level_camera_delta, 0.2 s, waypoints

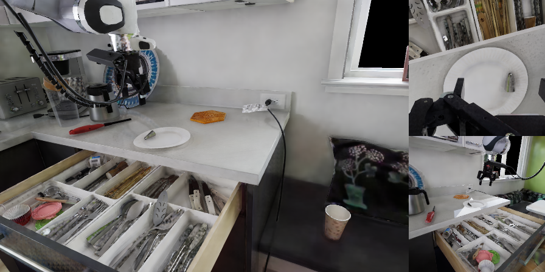R -250 206 808, -6 99 10, -76 -11 64, 88. Camera 402, -2 39 92, 100 6 0

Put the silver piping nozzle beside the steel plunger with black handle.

R511553588501496506500
